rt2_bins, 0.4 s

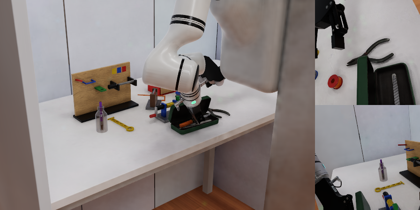R 302 -92 113, 15 93 -33, 97 -21 -14, 66. L 221 15 32, 40 -53 -75, -86 7 -50, 8. Camera -631 852 578, 72 -57 -39, -62 -78 0

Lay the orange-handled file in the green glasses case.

0 128 128 128 128 128 128 0 128 127 128 128 128 128 178
